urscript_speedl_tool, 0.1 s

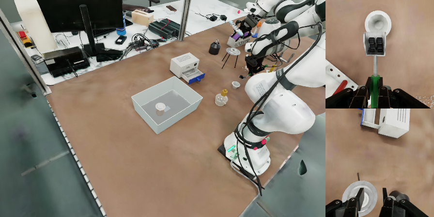R 533 549 1136, -39 92 9, -62 -34 71, 37. L 647 694 944, 15 99 6, -46 1 89, 16. Camera 788, 5 76 65, 100 -7 0

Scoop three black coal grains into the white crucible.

speedl(in_tool([0.000, 0.000, 0.000, 0.00, 0.00, 0.00]), a=5) # right
rq_move(147) # right
speedl(in_tool([0.012, 0.004, 0.017, 0.02, -0.07, 0.00]), a=5) # left
rq_move(255) # left
